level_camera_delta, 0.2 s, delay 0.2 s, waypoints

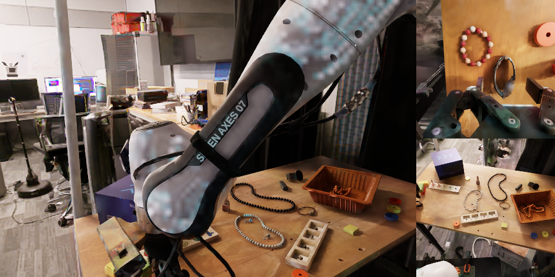R -88 430 438, 0 100 0, -54 0 84, 66. Camera 466, -1 25 97, 100 3 0

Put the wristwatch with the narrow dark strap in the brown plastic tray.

R496514501500500500499
